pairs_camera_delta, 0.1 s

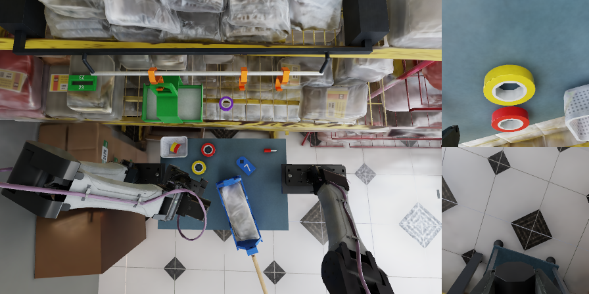R 178 566 604, 11 37 92, -95 32 -2, 22. L -107 97 752, 12 -25 96, -91 -42 0, 83. Camera 775, -2 -13 -99

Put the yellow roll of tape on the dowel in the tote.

R: position x=+0 y=+0 z=+0 rotation rx=+0.0 ry=-0.1 rz=+0.0 grip=-2 | L: position x=+12 y=-6 z=+5 rotation rx=+2.5 ry=+4.5 rz=-5.2 grip=+1
